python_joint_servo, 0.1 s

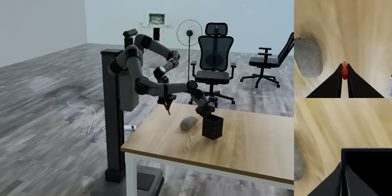R joints -39 39 -36 -94 9 52 -51, 598 -160 118, 25 37 -90, 85 -53 2, 4. L joints -65 3 -83 -112 12 89 -48, 331 -102 134, 3 6 -100, -98 21 -1, 8. Torso joints 602. Base. Camera 700 -1772 830, -27 90 -34, 96 29 0
right.servo_j([-0.689, 0.686, -0.630, -1.649, 0.165, 0.912, -0.887])
right.gripper.move(0.004)
left.servo_j([-1.138, 0.052, -1.445, -1.952, 0.215, 1.552, -0.829])
left.gripper.move(0.008)
torso.move(0.602)
base.move(0.000, 0.000, 0.000)

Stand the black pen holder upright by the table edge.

right.servo_j([-0.664, 0.751, -0.582, -1.644, 0.185, 0.879, -0.894])
right.gripper.move(0.000)
left.servo_j([-1.114, -0.052, -1.447, -1.845, 0.237, 1.552, -0.800])
left.gripper.move(0.003)
